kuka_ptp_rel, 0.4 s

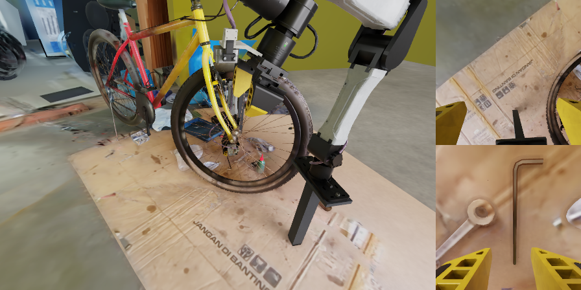R joints 66 168 87 -9 0 -23, 151 -118 56, 0 0 -100, 100 -1 0, 40. L joints 12 78 97 -83 7 10, 281 498 652, 45 -4 -89, -1 -100 3, 94. Camera 402 880 804, -14 -82 -55, -99 17 0

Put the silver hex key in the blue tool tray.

R: PTP_REL {A1 -0.23, A2 1.70, A3 1.71, A4 0.05, A5 0.00, A6 -0.24}
R: GRIP(25.6)
